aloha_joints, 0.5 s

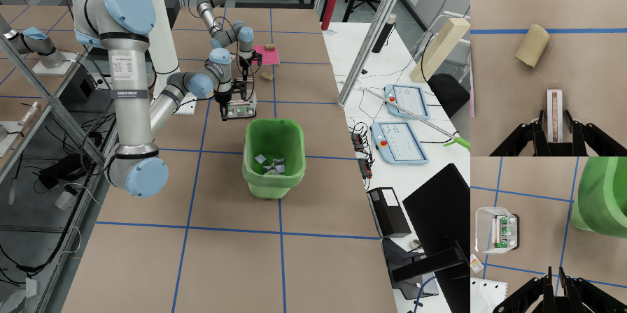R joints 37 -86 134 -99 114 54, 327 -343 205, 0 0 -100, 14 -99 0, 20. L joints -30 -121 -93 -98 -110 -68, 414 169 17, 1 0 -100, -1 -100 0, 49. Camera 425 -1125 1021, -4 57 -82, 100 5 -1
[-0.526, -2.115, -1.624, -1.714, -1.926, -1.188, 0.56, 0.651, -1.509, 2.340, -1.736, 1.996, 0.940, 0.23]

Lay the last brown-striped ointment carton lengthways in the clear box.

[-0.529, -2.115, -1.634, -1.704, -1.933, -1.191, 0.35, 0.651, -1.509, 2.341, -1.736, 1.996, 0.940, 0.23]
